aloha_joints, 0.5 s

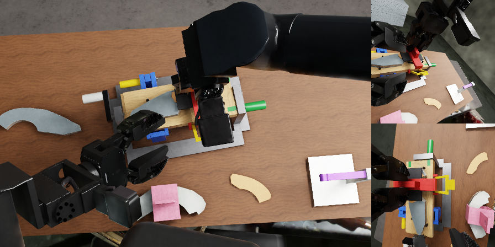R joints -123 -22 128 -104 1 -21 54, 415 -38 393, 11 1 -99, -13 99 0, 14. L joints 87 102 65 -159 27 34 1, 311 34 436, 45 -71 -54, -78 -2 -62, 50. Camera 163 0 1266, 20 -1 -98, -6 -100 0
[1.511, 1.779, 1.128, -2.778, 0.466, 0.587, 0.018, 0.60, -2.144, -0.386, 2.236, -1.824, 0.016, -0.361, 0.935, 0.17]

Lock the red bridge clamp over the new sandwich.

[1.731, 1.934, 1.092, -2.726, 0.391, 0.547, 0.269, 0.60, -2.140, -0.387, 2.238, -1.824, 0.017, -0.364, 0.933, 0.00]
